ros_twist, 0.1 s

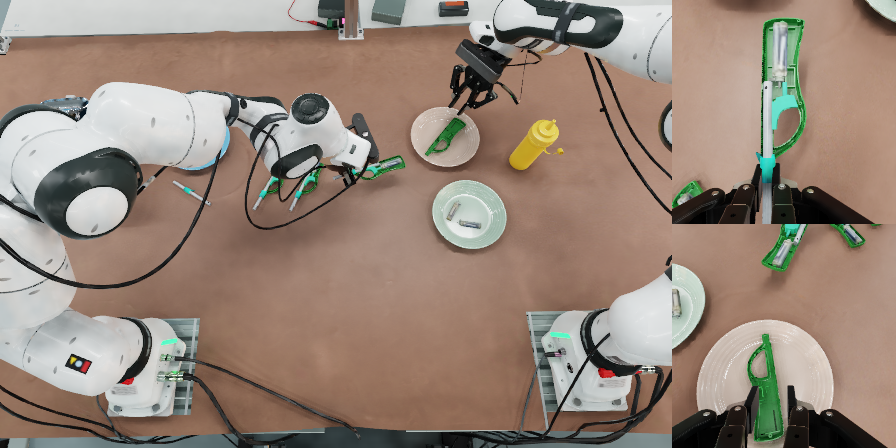R 604 -276 121, -31 39 -87, 77 63 1, 29. L 434 23 81, 10 -22 -97, -95 -33 -2, 12. Camera -40 44 1050, 33 1 -95, -2 -100 -2

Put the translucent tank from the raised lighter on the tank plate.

right_twist: {linear: {x: -0.100, y: 0.070, z: 0.039}, angular: {x: -0.06, y: -0.02, z: -0.39}}
right_gripper: {position: 0.030}
left_twist: {linear: {x: 0.047, y: 0.009, z: 0.006}, angular: {x: 0.01, y: -0.01, z: -0.41}}
left_gripper: {position: 0.000}
